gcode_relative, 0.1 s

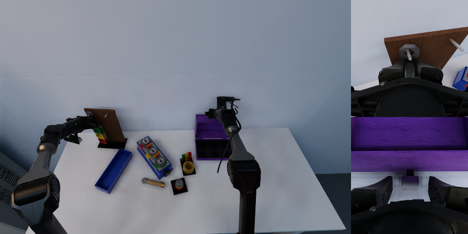R 625 -299 181, 72 -2 -70, 3 100 1, 54. L 542 355 242, 82 -27 -50, -31 -95 1, 18. Camera -60 -53 916, 67 -2 -74, -3 -100 0

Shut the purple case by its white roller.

T1 G91 G1 X0.0 Y0.0 Z0.0 A0.0 B0.0 C0.0 S54.4
T2 G91 G1 X0.4 Y-0.1 Z-2.4 A0.2 B0.4 C-0.2 S0.0
